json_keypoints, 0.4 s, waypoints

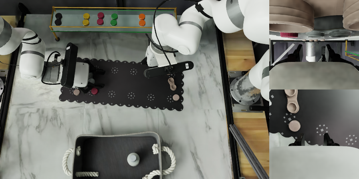R 99 -166 51, -1 0 -100, -25 97 0, 39. L 40 62 40, -1 -94 -34, 100 -1 -1, 52. Camera -340 -81 978, 34 1 -94, 1 -100 -1
{"right": {"points": [99.3, -166.2, 170.8, 106.2, -194.9, 50.8, 91.1, -137.4, 50.8]}, "left": {"points": [41.3, 174.8, 80.8, 76.2, 61.9, 39.3, 4.6, 62.3, 39.8]}}

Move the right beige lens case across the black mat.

{"right": {"points": [93.2, -174.2, 164.8, 101.0, -203.5, 44.9, 84.8, -145.8, 44.7]}, "left": {"points": [41.0, 174.9, 80.7, 76.0, 62.0, 39.1, 4.2, 62.4, 39.6]}}
